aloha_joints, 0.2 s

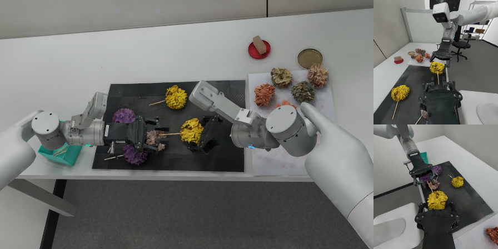R joints 61 50 -78 -86 58 18 37, 493 -43 113, 23 81 -55, 95 -31 -6, 49. L joints -65 40 89 -69 -66 -8 -51, 489 33 119, 12 -95 -28, -99 -14 6, 27. Camera 155 -205 853, 43 22 -88, 10 -98 -19
[-1.129, 0.700, 1.554, -1.207, -1.148, -0.147, -0.888, 0.38, 1.073, 0.875, -1.359, -1.501, 1.010, 0.309, 0.637, 0.69]

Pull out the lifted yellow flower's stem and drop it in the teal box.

[-1.131, 0.700, 1.556, -1.208, -1.148, -0.141, -0.887, 0.34, 1.073, 0.875, -1.359, -1.501, 1.010, 0.309, 0.637, 0.08]
